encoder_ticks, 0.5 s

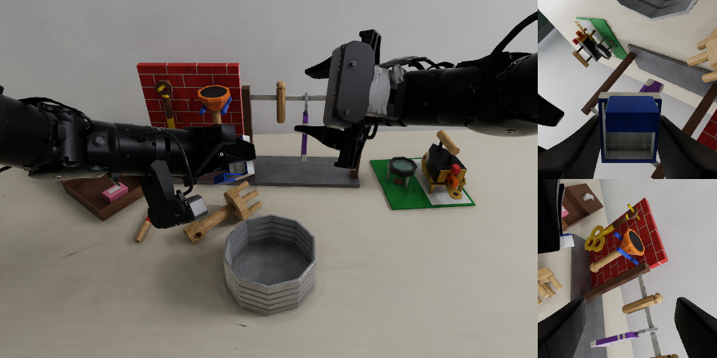R joints 12 106 -61 -69 -37 -1, 446 -73 231, 63 71 -31, 61 -21 76, 70. L joints -20 110 -60 69 -34 89, 420 30 162, 51 -74 -44, 43 67 -61, 42. Camera 5 -20 452, 78 1 -62, 0 -100 -2
2185,3250,1353,1259,1629,2036,70,1820,3297,1362,2838,1659,3057,42

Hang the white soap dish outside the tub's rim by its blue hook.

2161,3176,1385,1351,1744,2029,70,1655,3180,1432,2462,2092,2737,0
